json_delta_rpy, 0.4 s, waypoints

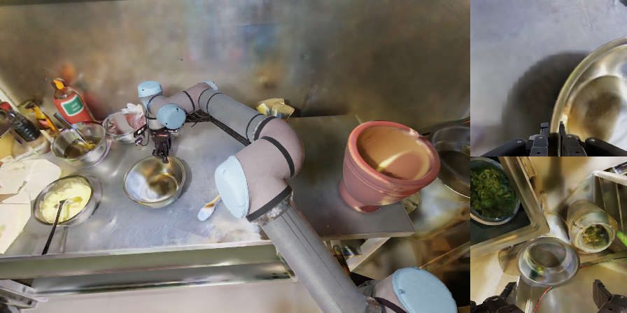R 375 -286 487, 50 -1 -87, -2 100 -3, 87. L 282 1036 62, -17 -3 -98, -98 -13 17, 13. Camera -225 551 866, 59 22 -78, 33 -94 -2

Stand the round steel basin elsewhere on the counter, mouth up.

{"left": {"position": {"x": -0.2, "y": -0.3, "z": 0.7}, "grip": 0.67}}
